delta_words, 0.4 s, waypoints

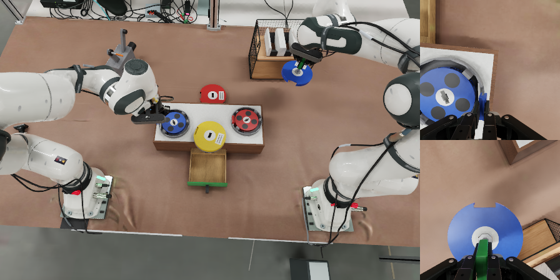R 413 885 750, 0 100 0, -88 0 47, 14. L -220 961 519, -2 100 2, -100 -2 -7, 11. Camera 1116, 1 92 40, 100 -1 0

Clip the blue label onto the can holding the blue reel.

R right 0 tipaway 0 close 13 L right 9 down 1 near 5 tipnear 1 cw 1 tipright 1 close 11
